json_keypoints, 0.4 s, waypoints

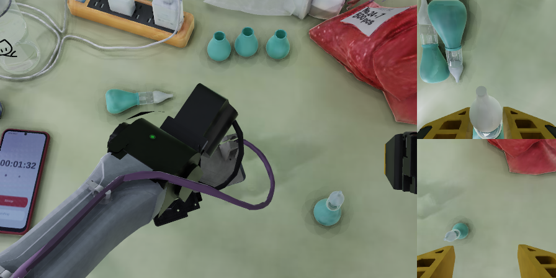R 274 -250 221, 47 0 -88, -2 -100 -2, 48. L 297 56 85, 26 6 -96, -93 -27 -26, 20. Camera 58 10 801, 39 -2 -92, -4 -100 0
{"right": {"points": [216.9, -250.3, 326.4, 274.5, -215.9, 221.2, 272.9, -284.0, 220.2]}, "left": {"points": [266.3, 48.6, 201.1, 278.9, 50.5, 80.1, 315.8, 61.2, 90.6]}}

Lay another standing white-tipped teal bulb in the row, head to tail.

{"right": {"points": [205.7, -259.5, 335.8, 265.2, -224.9, 231.8, 265.8, -292.5, 231.7]}, "left": {"points": [278.4, -14.8, 176.6, 295.3, 29.4, 65.1, 325.7, 37.0, 77.8]}}
